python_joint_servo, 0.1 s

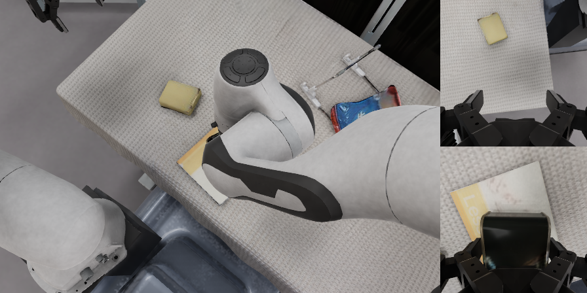R joints -11 30 55 -134 -44 144 57, 337 124 60, -1 0 -100, -41 -91 0, 85. L joints 14 -14 29 -141 -4 117 95, 312 503 227, -2 -26 -96, -100 9 0, 85. Camera 107 -23 828, 26 21 -94, 63 -78 0
right.servo_j([-0.186, 0.530, 0.962, -2.332, -0.769, 2.505, 1.001])
right.gripper.move(0.085)
left.servo_j([0.246, -0.251, 0.512, -2.464, -0.066, 2.048, 1.650])
left.gripper.move(0.085)

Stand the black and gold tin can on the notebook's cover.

right.servo_j([-0.193, 0.523, 0.966, -2.342, -0.765, 2.508, 1.000])
